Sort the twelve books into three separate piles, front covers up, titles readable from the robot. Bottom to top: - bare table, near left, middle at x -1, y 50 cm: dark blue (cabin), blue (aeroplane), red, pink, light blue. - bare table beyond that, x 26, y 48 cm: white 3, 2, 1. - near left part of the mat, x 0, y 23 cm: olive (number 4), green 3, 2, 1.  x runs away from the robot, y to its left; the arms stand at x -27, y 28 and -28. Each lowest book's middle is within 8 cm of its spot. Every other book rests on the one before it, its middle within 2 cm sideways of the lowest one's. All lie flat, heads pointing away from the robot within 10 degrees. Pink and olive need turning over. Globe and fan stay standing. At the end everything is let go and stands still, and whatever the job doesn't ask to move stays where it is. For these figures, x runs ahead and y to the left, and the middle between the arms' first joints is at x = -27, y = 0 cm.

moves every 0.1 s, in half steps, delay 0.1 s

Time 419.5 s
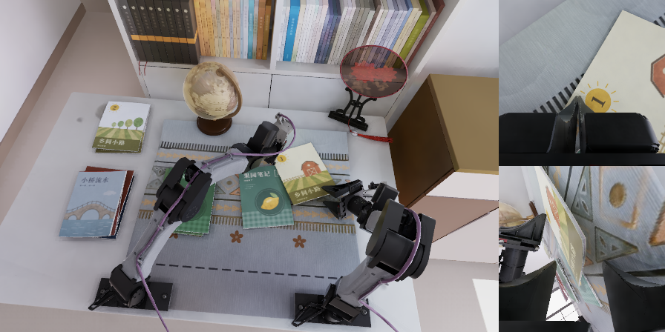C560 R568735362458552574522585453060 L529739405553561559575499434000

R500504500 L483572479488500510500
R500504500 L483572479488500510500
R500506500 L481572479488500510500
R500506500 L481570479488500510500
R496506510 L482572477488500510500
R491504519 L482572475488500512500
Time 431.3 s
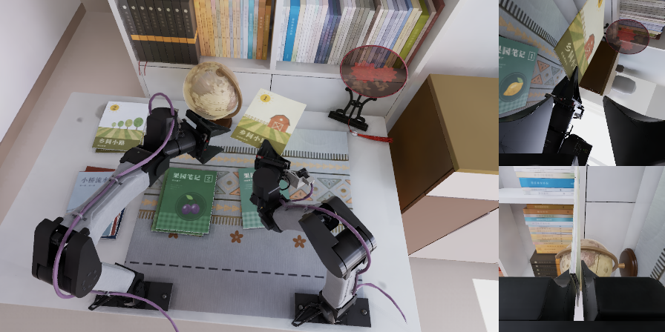C560 R518694386530501595502600499004 L485677377563543565529410531066

R479512507497498495497 L494494501
R483510503 L496494499
R490504500 L498496498
R498504502
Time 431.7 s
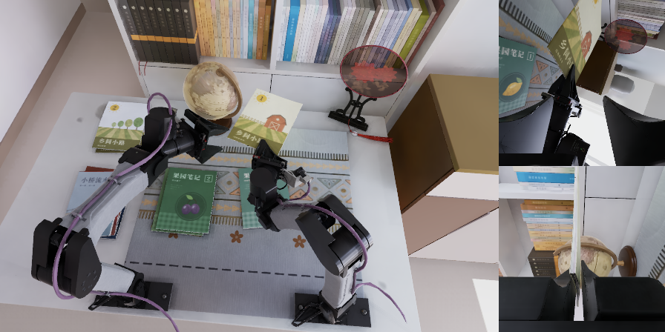C560 R515694386528501596503600498004 L484677377564541565528409531066

R500504500
hold
hold
hold
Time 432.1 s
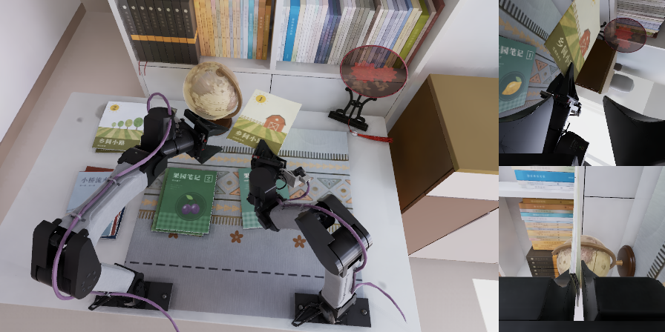C560 R515695386528501596504600497004 L484676376564541565528409530066

hold
L503518509507502495500
L504534513514502490500
L504556513514502488500
L506570511510504487500
